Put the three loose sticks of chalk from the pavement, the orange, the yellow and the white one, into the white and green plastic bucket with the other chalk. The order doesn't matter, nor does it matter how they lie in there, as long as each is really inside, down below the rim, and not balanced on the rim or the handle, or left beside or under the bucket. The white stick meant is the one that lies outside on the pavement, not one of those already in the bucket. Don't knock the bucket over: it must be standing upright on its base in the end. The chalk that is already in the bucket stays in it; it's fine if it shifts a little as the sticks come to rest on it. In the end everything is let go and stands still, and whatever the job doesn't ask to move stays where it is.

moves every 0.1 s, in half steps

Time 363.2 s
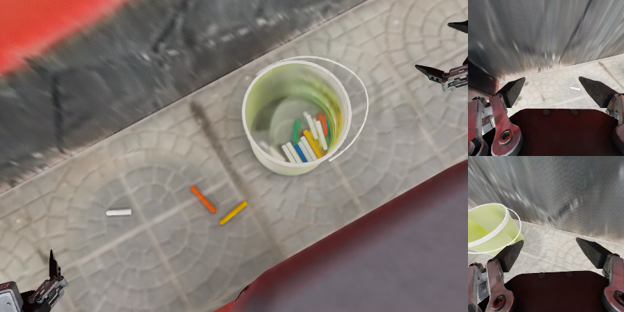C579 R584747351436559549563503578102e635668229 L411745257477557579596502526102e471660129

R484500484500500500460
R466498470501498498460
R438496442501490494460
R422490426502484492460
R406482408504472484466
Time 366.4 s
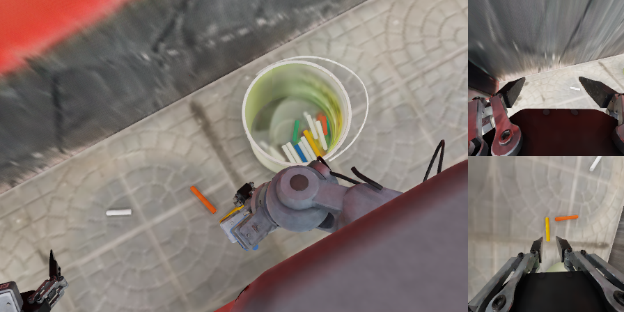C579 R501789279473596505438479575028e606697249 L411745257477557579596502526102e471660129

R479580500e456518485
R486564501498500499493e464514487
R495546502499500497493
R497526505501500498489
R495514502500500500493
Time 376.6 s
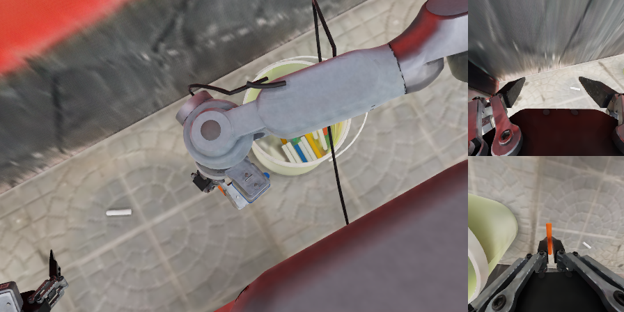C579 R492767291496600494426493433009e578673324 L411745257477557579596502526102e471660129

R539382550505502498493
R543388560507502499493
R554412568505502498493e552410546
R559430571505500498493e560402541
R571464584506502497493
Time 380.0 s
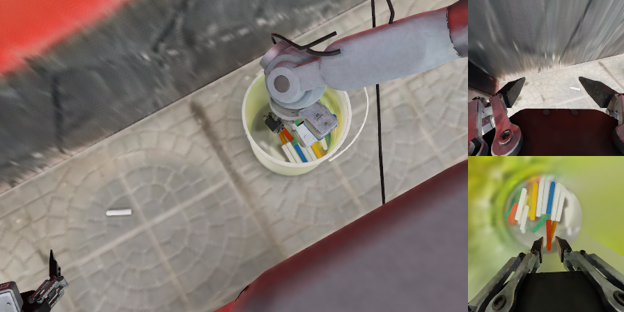C579 R524794324500600500424500435026e594661329 L411745257477557579596502526102e471660129

R500456500
R497420501
R494394499
R486376497
R481368492
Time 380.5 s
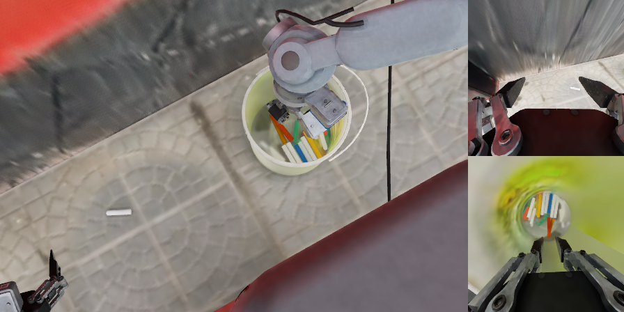C579 R524771323501600500423501436026e601652331 L411745257477557579596502526102e471660129

R465370476501490507500
R449376463503482511500
R431398442502472517500
R417414435504466522500
R405444424504464522500
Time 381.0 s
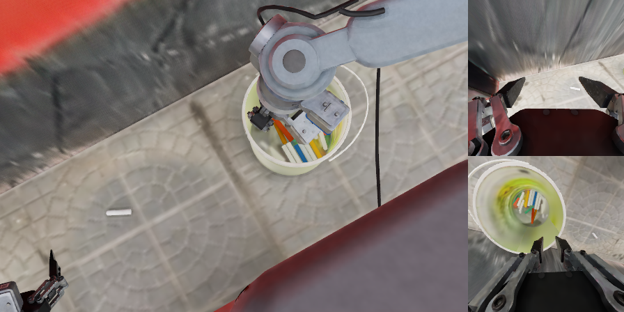C579 R509745312488599502438494422026e600646334 L411745257477557579596502526102e471660129

R394464415504464522500
R392496414504464522500
R393520417502464522500
R402548424501464519500e417536503
R405564435503464520500e416530500
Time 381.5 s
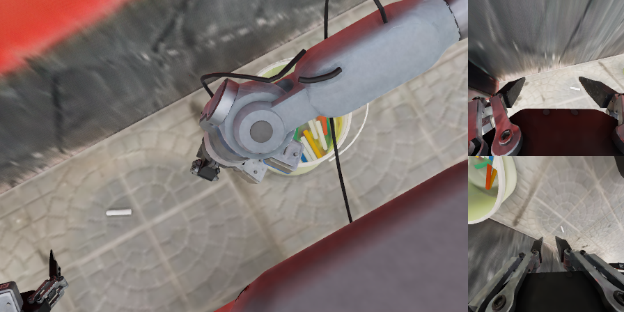C579 R480747293466594498470488406026e582654335 L411745257477557579596502526102e471660129

R415582447506466519500
R417590455504466518500
R424604459503468515500
R428610470505472516500
R440608477504480509500e428540470
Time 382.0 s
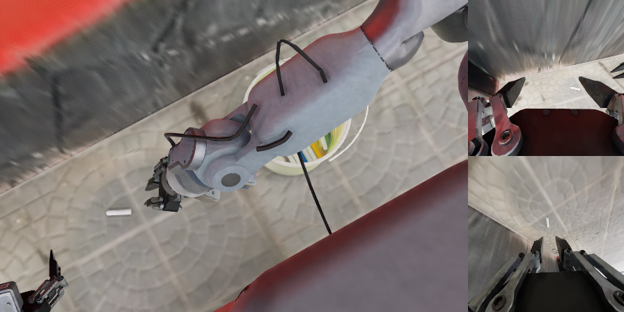C579 R457769282451587490501489401026e564663331 L411745257477557579596502526102e471660129

R451604485503488504500e433542464
R461578492
R476562498
R487532500
R496512498
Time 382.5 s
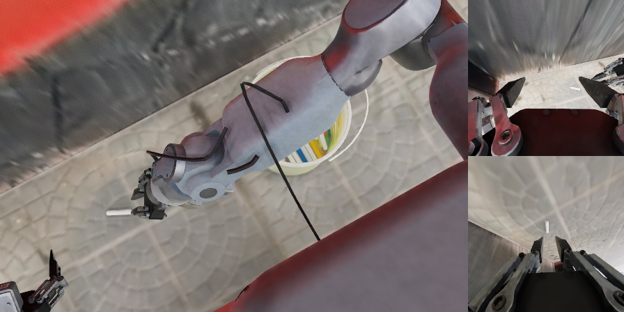C579 R450783280450586489505490401026e554670325 L411745257477557579596502526102e471660129

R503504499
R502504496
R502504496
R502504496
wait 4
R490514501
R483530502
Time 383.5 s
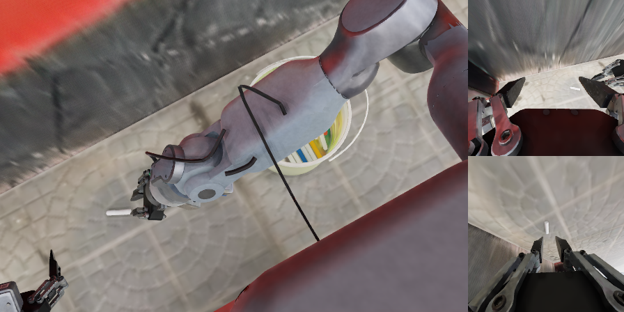C579 R448786280450586489505490401026e552671324 L411745257477557579596502526102e471660129

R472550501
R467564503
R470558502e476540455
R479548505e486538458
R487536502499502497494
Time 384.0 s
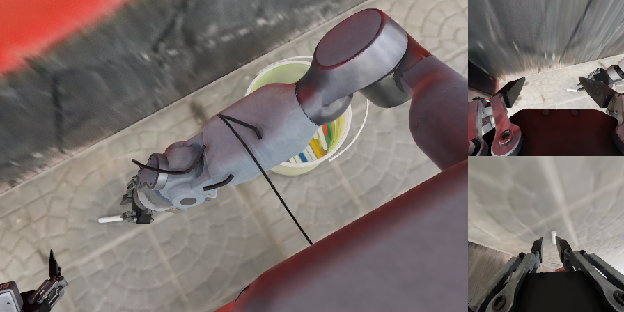C579 R441798279451586488505490401026e546678315 L411745257477557579596502526102e471660129

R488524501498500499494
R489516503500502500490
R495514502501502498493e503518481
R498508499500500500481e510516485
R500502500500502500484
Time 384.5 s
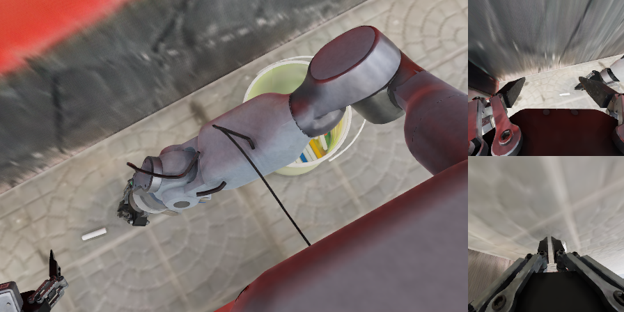C579 R439801279451586488506490401004e545682311 L411745257477557579596502526102e471660129

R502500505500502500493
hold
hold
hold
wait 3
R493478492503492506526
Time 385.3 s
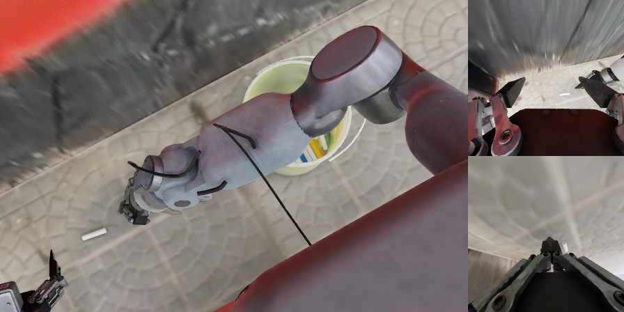C579 R439801279450586489506490401003e545682311 L411745257477557579596502526102e471660129

R489458483509484514526
R474458468515472526520
R467470455521462536506
R472504455518466530500e499520477
R473530462512476520500e491532459
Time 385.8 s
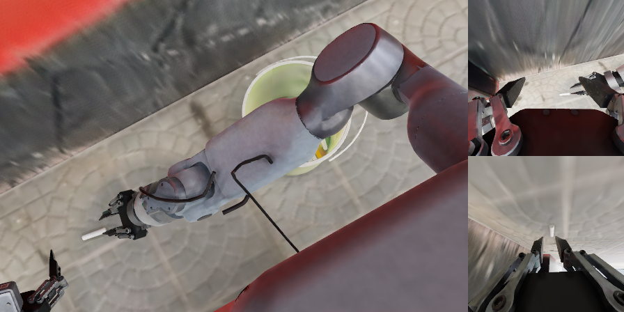C579 R432795270434573484531508405026e546682312 L411745257477557579596502526102e471660129

R480538482504490509495
R488536496502498501494
R493526505503500499490
R494518499502500501492e503518477
R496508498500500500481e511516483
